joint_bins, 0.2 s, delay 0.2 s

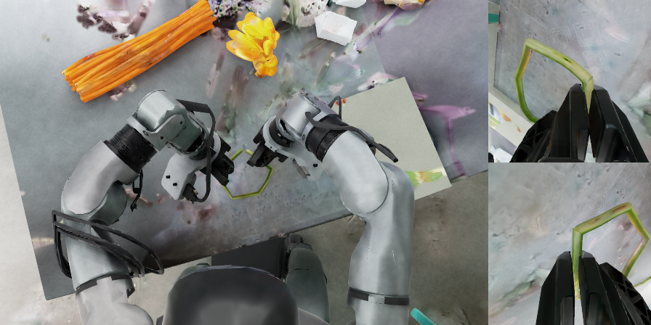R joints -108 -25 114 36 -85 -46 -46, 263 -14 64, -30 34 -89, -78 45 44, 3. L joints -83 37 -62 25 89 -84 7, 248 38 60, -21 -38 -90, 62 66 -42, 3. Camera 151 1 871, 13 1 -99, 4 -100 -1

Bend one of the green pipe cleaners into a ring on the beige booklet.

128 127 128 127 128 128 129 0 128 128 128 128 129 128 129 0
